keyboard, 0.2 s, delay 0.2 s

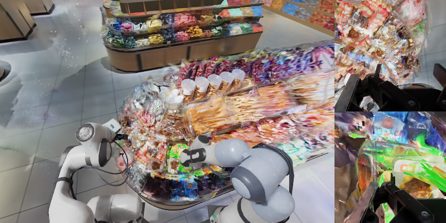R 156 1104 423, -18 98 -5, -91 -19 -37, 69. L -293 771 450, 3 89 45, -100 3 1, 88. Camera 1214, 0 76 65, 100 0 0

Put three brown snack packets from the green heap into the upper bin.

R> d1 s1 z5
